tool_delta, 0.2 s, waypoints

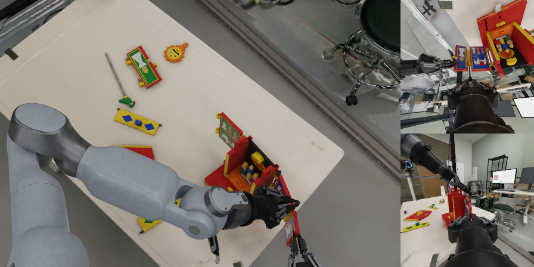R 228 1181 285, -8 21 97, 100 0 8, 8. L 218 1110 335, 72 64 26, -33 -1 94, 11. Camera 1335, 0 91 42, 100 0 0

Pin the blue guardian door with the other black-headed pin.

R500500500500500500492 L509499508500500500489
